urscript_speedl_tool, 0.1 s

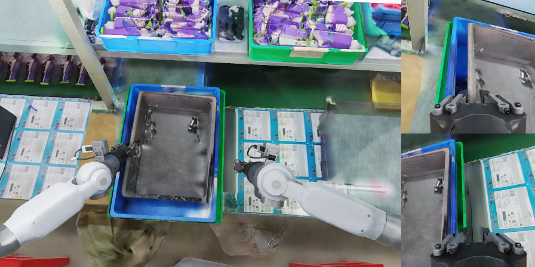R 127 1042 358, -19 86 47, 96 26 -9, 23. L -241 1123 472, 24 68 69, 96 -28 -6, 23. Camera 1227, 0 91 41, 100 0 0

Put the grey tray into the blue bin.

speedl(in_tool([0.000, 0.000, 0.000, 0.00, 0.00, 0.00]), a=5) # right
rq_move(190) # right
speedl(in_tool([-0.004, 0.003, -0.001, 0.00, 0.00, 0.00]), a=5) # left
rq_move(186) # left
